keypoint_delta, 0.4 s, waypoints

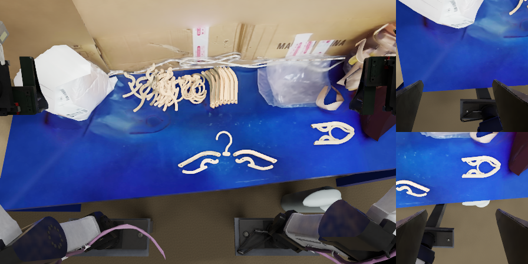R 359 513 214, -3 89 46, 100 2 3, 87. L -357 512 213, -2 88 48, 100 1 2, 87. Camera 811, 0 96 28, 100 0 0

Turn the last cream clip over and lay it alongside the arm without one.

done
